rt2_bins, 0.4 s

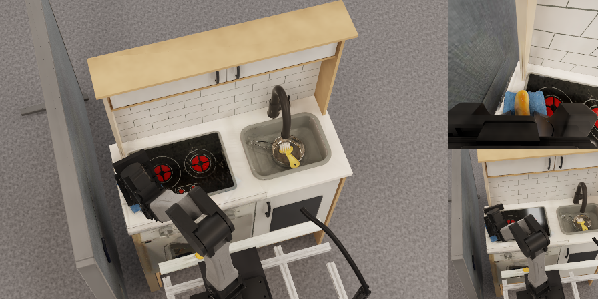R 370 156 19, 75 16 -65, 22 -97 2, 52. Camera -424 135 1727, 44 -13 -89, -27 -96 0

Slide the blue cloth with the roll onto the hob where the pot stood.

0 139 130 127 128 127 98 76
